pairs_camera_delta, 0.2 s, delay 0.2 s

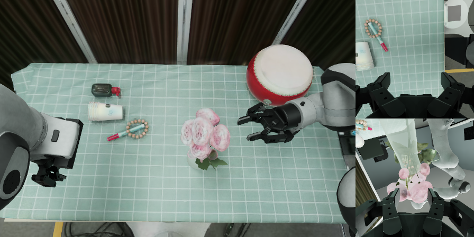R 200 29 716, -94 25 -24, 35 75 -56, 48. L -269 95 603, -1 38 93, -9 92 -37, 85. Camera 896, 1 -35 -94

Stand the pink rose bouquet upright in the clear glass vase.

done
